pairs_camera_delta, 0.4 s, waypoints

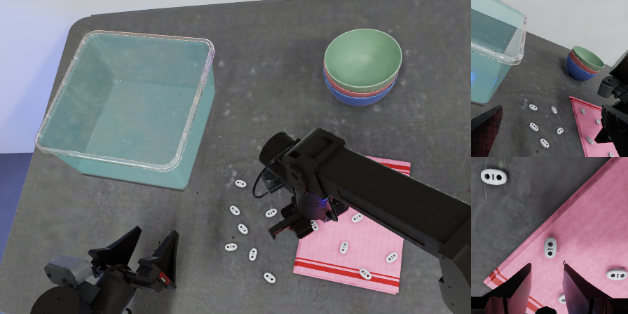R 144 119 828, 16 48 86, 86 -50 12, 27. L -127 123 714, 46 -70 54, 73 -4 -68, 88. Camera 844, -15 -47 -87

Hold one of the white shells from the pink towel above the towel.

R: position x=+4 y=+8 z=+25 rotation rx=+0.0 ry=+0.2 rz=+0.3 grip=-1 | L: grip=-69
